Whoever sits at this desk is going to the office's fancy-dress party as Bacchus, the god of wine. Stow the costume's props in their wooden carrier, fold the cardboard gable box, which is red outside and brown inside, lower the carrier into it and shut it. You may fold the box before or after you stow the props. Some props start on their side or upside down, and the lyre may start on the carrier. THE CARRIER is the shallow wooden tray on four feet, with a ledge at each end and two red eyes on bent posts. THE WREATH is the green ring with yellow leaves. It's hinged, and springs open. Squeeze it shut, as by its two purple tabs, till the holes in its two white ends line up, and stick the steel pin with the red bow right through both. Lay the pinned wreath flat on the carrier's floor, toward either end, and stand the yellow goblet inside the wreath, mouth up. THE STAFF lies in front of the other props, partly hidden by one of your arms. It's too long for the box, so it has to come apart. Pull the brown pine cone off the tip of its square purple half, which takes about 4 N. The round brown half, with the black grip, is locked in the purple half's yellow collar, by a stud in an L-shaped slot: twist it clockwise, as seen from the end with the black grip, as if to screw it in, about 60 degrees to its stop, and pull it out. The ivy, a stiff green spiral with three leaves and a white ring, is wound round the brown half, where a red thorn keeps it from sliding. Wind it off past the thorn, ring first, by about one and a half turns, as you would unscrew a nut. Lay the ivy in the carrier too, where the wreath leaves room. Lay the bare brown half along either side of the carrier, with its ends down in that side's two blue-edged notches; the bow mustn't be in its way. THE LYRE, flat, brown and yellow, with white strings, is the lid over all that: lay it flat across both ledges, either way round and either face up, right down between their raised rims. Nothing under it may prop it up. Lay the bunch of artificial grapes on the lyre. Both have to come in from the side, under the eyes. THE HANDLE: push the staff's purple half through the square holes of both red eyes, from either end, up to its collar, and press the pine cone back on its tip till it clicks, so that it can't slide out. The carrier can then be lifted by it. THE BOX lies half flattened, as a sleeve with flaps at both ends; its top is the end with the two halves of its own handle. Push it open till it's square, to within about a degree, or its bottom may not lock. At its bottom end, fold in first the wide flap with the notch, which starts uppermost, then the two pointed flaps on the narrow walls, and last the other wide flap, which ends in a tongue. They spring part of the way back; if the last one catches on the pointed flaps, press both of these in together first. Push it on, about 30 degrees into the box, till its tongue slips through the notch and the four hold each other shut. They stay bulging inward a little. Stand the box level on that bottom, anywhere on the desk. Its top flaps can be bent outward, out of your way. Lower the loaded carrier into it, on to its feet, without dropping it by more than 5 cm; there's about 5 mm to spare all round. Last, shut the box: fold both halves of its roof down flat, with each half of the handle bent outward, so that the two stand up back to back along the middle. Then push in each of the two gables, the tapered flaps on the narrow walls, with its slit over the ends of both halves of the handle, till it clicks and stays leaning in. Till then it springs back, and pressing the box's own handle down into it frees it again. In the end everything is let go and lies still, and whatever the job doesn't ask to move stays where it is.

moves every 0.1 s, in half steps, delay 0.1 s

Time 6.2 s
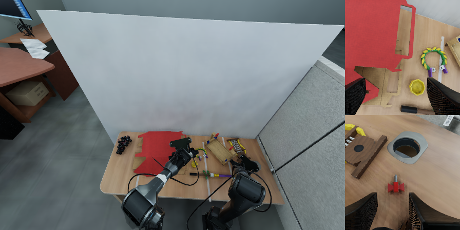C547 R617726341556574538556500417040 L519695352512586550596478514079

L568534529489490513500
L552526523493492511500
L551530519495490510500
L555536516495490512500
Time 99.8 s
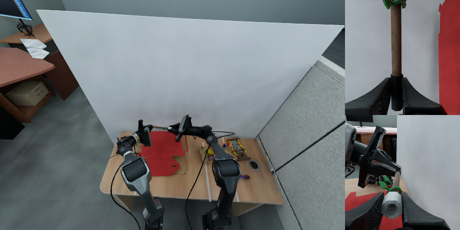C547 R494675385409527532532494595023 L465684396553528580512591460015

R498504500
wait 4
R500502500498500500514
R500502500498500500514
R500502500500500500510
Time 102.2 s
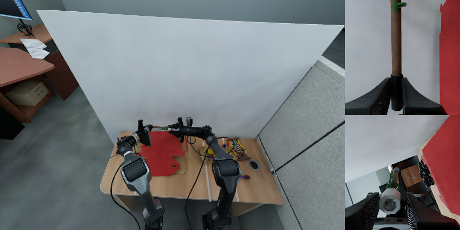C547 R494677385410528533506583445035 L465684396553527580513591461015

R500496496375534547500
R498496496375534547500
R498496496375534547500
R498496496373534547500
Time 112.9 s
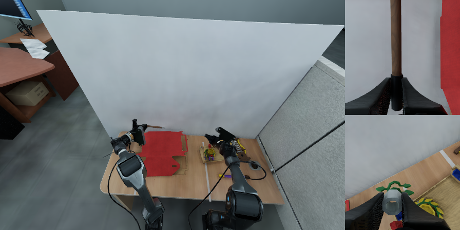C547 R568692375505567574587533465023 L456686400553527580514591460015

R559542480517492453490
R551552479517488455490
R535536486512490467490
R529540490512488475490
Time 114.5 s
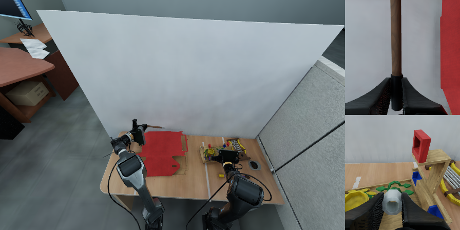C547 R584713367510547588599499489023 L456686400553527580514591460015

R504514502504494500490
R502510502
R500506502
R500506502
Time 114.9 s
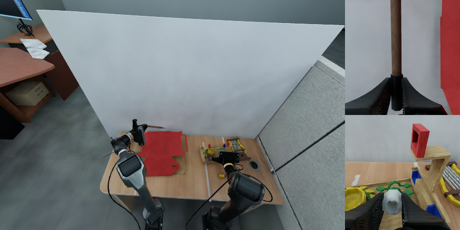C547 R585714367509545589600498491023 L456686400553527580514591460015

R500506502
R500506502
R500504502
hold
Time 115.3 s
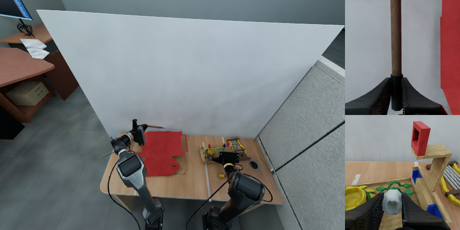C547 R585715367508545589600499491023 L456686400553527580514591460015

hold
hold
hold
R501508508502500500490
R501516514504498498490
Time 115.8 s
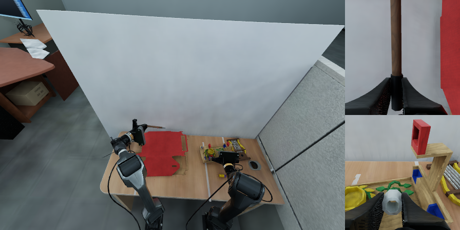C547 R584716367508545589600499491023 L456686400553527580514591460015

R501514516
R503510516
R503506518
R503506518
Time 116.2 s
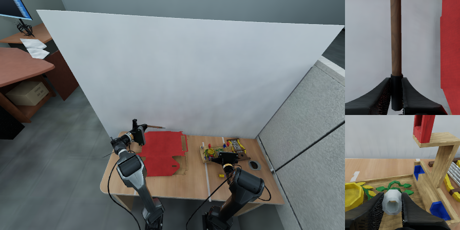C547 R585719369507545589600500492023 L456686400553527580514591460015

R503506518
R503502514
R501500514
R501500514
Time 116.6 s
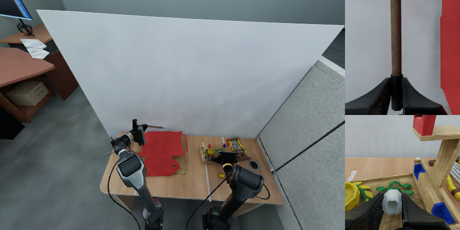C547 R585721370508545589600499492023 L456686400553527580514591460015

R501500512
R501498508
R500498506
R500498506
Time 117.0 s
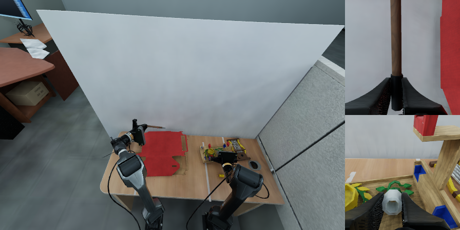C547 R585721371508544590600499492023 L456686400553527580514591460015

R500498506
R500498506
R500498504
hold
hold
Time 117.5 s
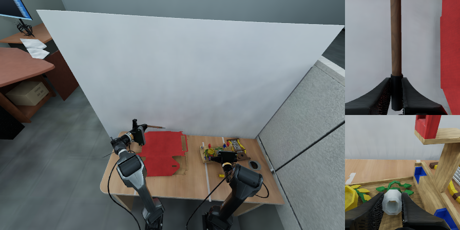C547 R585721371508543590600499492023 L456686400553527580514591460015

R500500500500500500514
R500502500500500500510
R500502500500500500506
hold
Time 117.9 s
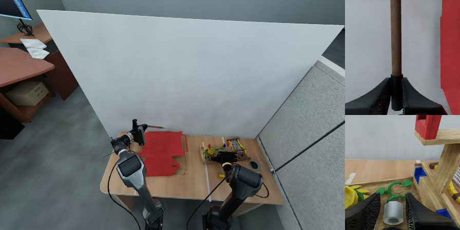C547 R585721372508543590600498492032 L456686400553527580514591460015

hold
hold
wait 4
R499486490 L525498482498498502490
R499474482 L548494463496496502490
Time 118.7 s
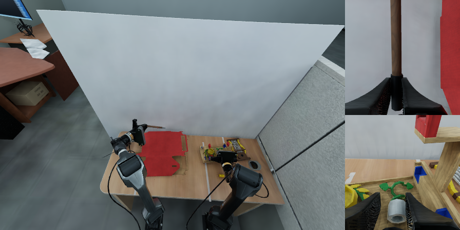C547 R585721372508543590600498492032 L456687399553528580514590460015

R496466472 L565492448494492504490
R496478474 L552490462496494504490
R498488476492504499500 L552488464496494504490
R501492478486506495500 L555488460496492504490
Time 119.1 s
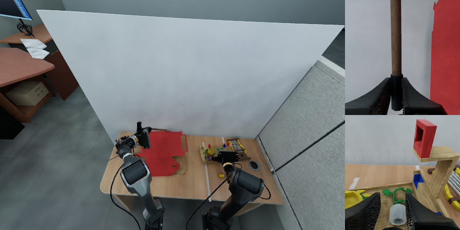C547 R585716370508542590600497492032 L464685392550532581513589457015

R500492476482508493500 L569488449494492502490
R499496480486508495500 L552492462496494500490
R503498486484510495500 L552494462496492500490
R505498488479510491500 L557496458494490502490
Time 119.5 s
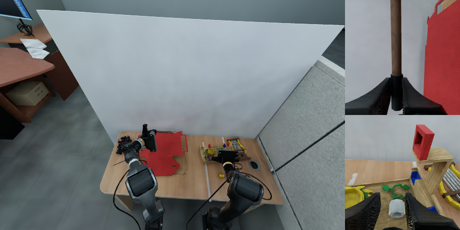C547 R585715367513549586599493489032 L473684385547535581512589455015

R507496489475512490500 L571494451492490503490
R508494493481508491500 L552496464494492502490
R508492493482508493500 L552500466494492502490
R509488491478506495500 L558506464492490503490
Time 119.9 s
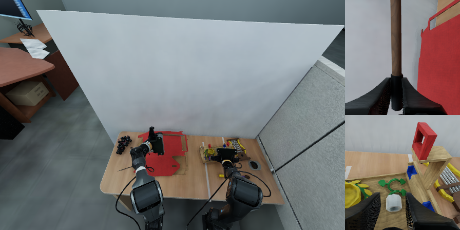C547 R585715367519557580598487486032 L483683379543538582511588453015

R511486491474506494500 L571508455492490503490
R509488491480506495500 L550506467494492500490
R513490491480502497500 L550510471494490500490
R519488489480500501500 L558514472492488503490
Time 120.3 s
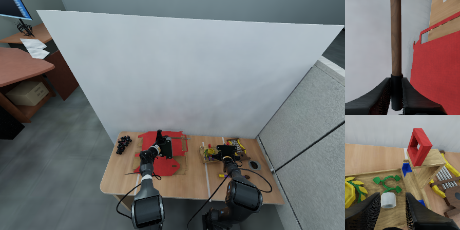C547 R587713366523566571597483485032 L493683373540542582511586450015

R525482490476498502500 L574520465490488505490
R521486489482498501500 L548516475492490503490
R529486486484494507500 L546518475492488503490
R537486483485492509500 L554518474492488503490
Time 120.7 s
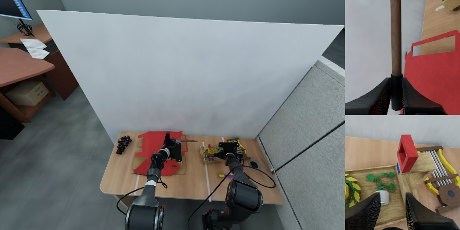C547 R591712366522573564598481488032 L504686369536546581511584447015

R545482485483488511500 L570524467490486505490
R529490488487490509500 L544518475492488503490
R533496484487486511500 L545518477494488502490
R543496479487484515500 L553522476494488506490
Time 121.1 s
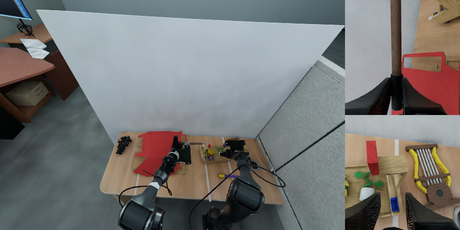C547 R598709365515578561599485495032 L514688365531550581513582444015

R557492478487480519500 L570526471493488509490
R537494483491484515500 L545516483494490506490
R535496482493482515500 L545512483494488504490
R541498477491480517500 L553514480494488504490
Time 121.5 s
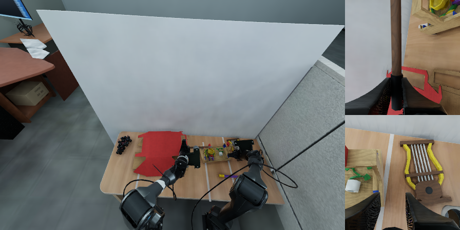C547 R606707363505581558600491503032 L524692361526554580512580441015

R552498472489476519500 L570518475492486507490
R535498478493482515500 L549514483494490504490
R511500485495488510500 L547514481494490504490
R495500490499494508500 L555516478494490506490
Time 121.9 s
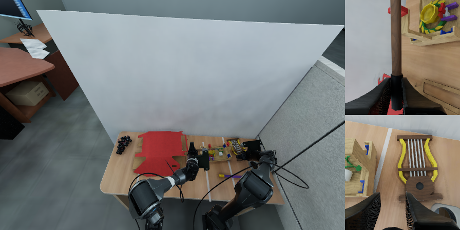C547 R615707360495583555599498512032 L535695358521558578513578438015

R492500495498498506500 L570518473492488507490
R492500495 L551512479494490504490
R494500494 L549518485494490504490
R494500494 L555524488494490506490
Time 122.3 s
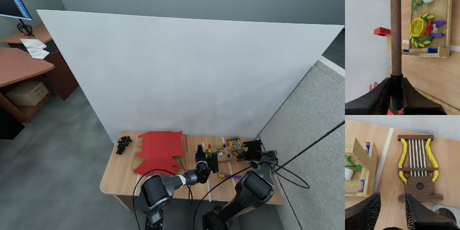C547 R614707360493583555599499514032 L545698354516562577514575436015

R498500496 L569530485494490506490
L547520489496492504490
L538526501498494504490
L531530514
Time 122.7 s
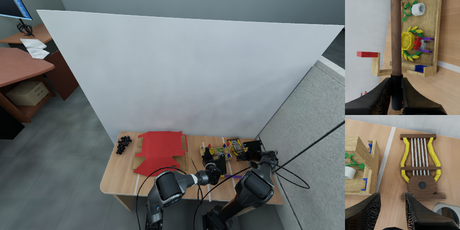C547 R614707359492584554599500514032 L555703353512565575515574434015

L533534518
L527524512
L523518514
L521514515
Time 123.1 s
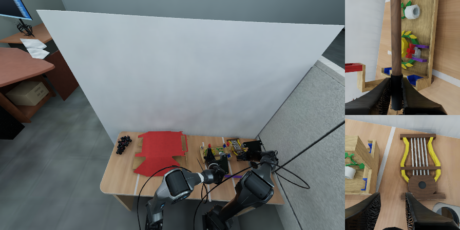C547 R614707359492584554599500514032 L559709355510566575516573433015

L519512515
L517510513
L515506513
L513506513
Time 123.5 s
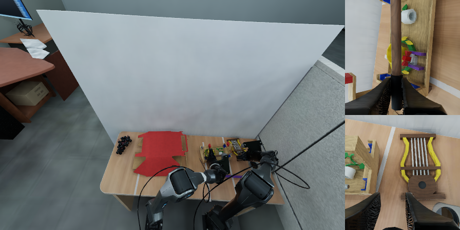C547 R614707359492584554599500514032 L562712356510566575515573433015

L511506513
L511506513
L509502509
L507496508
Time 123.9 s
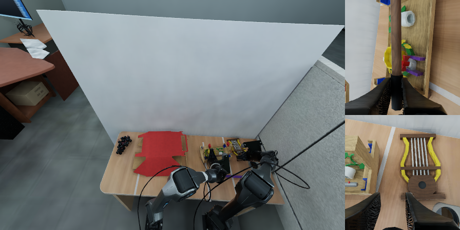C547 R614707359492584554599500514032 L563714358510566575515573433015

L502494506
L502494504
L502494504
L502494504
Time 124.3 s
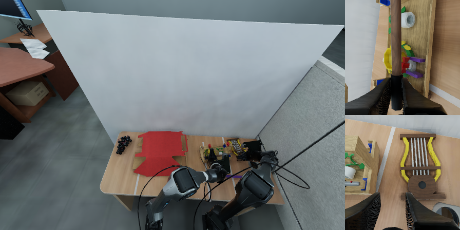C547 R614707359492584554599500514032 L564714358510566575515573434015

L500494504
L500496502
hold
hold
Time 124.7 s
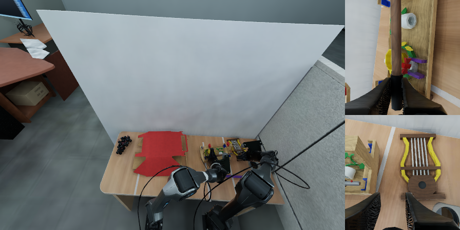C547 R614707359492584554599500514032 L564714358511565575514574434015

hold
L498506502500498498490
L498514504
L496520504500496496490
L496528504
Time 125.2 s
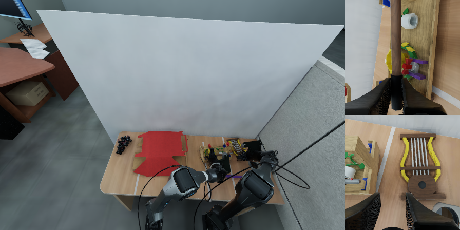C547 R614707359492584554599500514032 L564714359511564576517574435015

L494530500
L494532498
L494524496
L494524496
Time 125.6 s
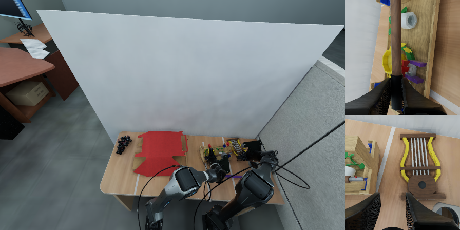C547 R614707359492584554599500514032 L564717360511564576518574435015

L494524496
L492524497
L488520495
L484514495
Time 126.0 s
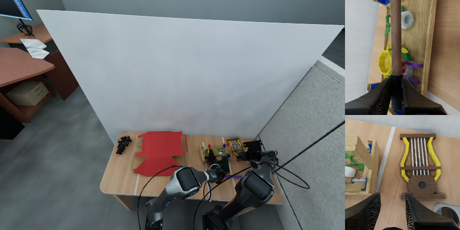C547 R614707359492584554599500514032 L564719360512564576518574435015

L484512495
L488510495
L492506495
L494506496
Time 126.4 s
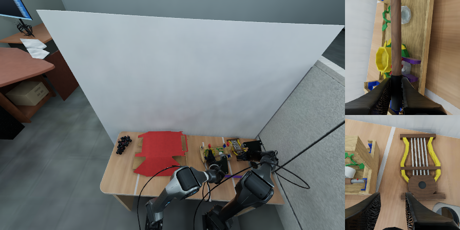C547 R614707359492584554599500514032 L563720359511564576518574435015

L494504496
L494504496
L494504496
L496502498
hold
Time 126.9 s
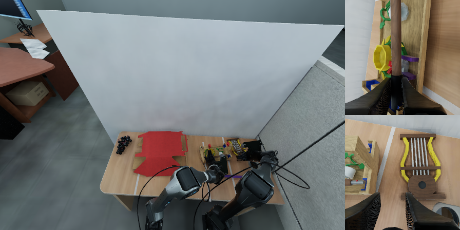C547 R614707359492584554599500514032 L562721359510565575517574434015

hold
hold
hold
hold
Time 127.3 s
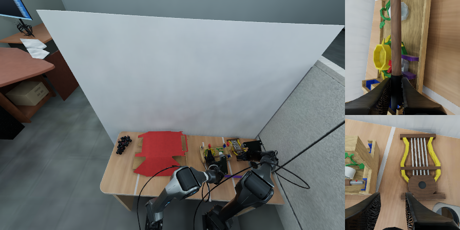C547 R614707359492584554599500514032 L562720359510565575517574434015

hold
L500502500500502504490
L500506498499504510490
L498508498497504518490
L500510500497502522490
L500508502497498518490
L498508502499498512490
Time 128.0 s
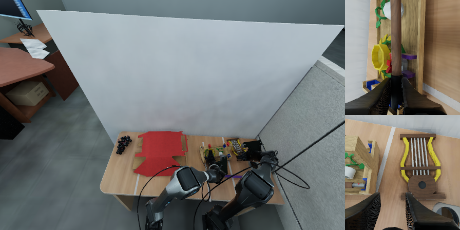C547 R614707359492584554599500514032 L562721359507566575509574433015

L500506500498498506490
L500504500
hold
hold
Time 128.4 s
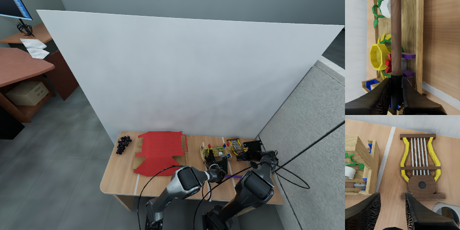C547 R614707359492584554599500514032 L562721359505567574508574433015

hold
hold
hold
hold
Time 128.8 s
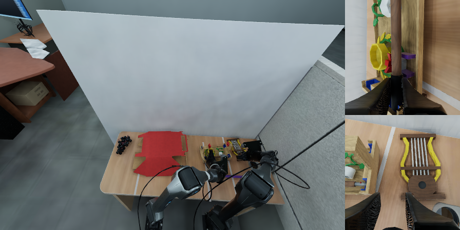C547 R614707359492584554599500514032 L562721359504567574508574433015

hold
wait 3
L500500498500500500514
L500500498500500500506
hold
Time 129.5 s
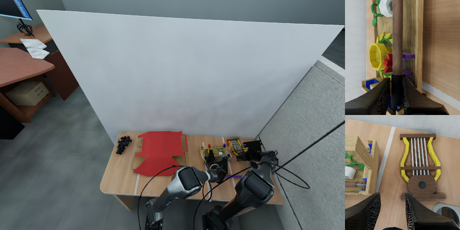C547 R614707359492584554599500514032 L562722359504567574508574433024

hold
hold
hold
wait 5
R500500500500500500517 L499484484
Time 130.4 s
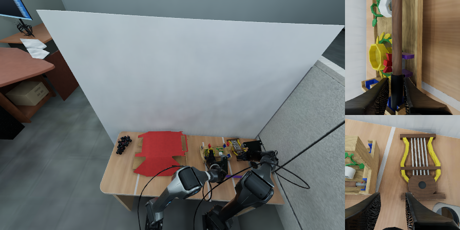C547 R614707359492584554599500514032 L562722359504567574508574433021

R500500500500500500517 L498468468
R500500500500500500509 L478448467496496496500
L454438475494492494500
L447444486492490495500
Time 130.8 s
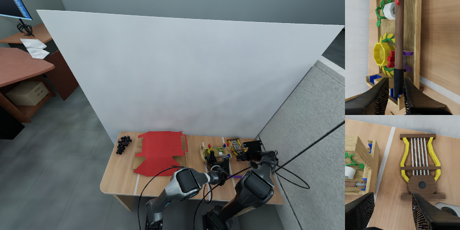C547 R614707359492584554599500514048 L560715355504568573511573432021

L434454498490486495500
L422462509486484495500
L413466514483482493500
L437476510490486495500
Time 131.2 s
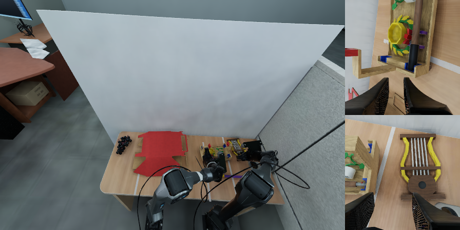C547 R614707359492584554599500514048 L550708355501573569520567429021

R509500521494496500500 L437482512490486495500
R519502545488494501500 L429486517488486495500
R526506560482492501500 L415484522485482493500
R513512543484492503500 L439488518489488493500
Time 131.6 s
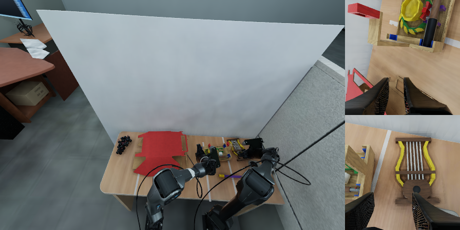C547 R618706365492585552599500515048 L538705358496577564529562427021

R511522539482494501500 L441492518491488493500
R513530543480496499500 L433494521491486493500
R518536553476496498500 L424492525489484489500
R509530538482498499500 L443492520493488490500
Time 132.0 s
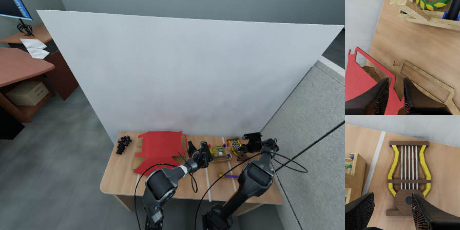C547 R621709374491589544599502517048 L526703361492581559538557427021

R506540532482498499500 L445494520493490490500
R508550534482498497500 L439496520493488490500
R513558543480500495500 L426496527493484488500
R506546530484500497500 L445496520495488490500
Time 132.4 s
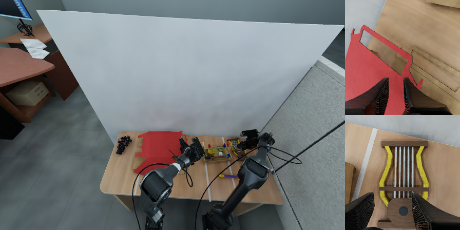C547 R623715380491593536599503517048 L516703364490584554547551428021

R504548526486500495500 L445496520497488490500
R504554528486500495500 L437496522497488488500
R506562536483500493500 L424496525497484488500
R502550526488500495500 L445496520497490490500
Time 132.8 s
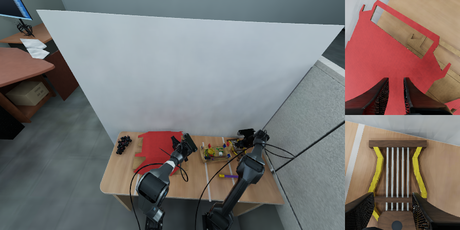C547 R625723385494595529599501516048 L504703367489586549556546432021

R499530512492500497500 L445498518499488490500
R498512502 L437496520499488490500
L424494525501484488500
L445492520501488490500
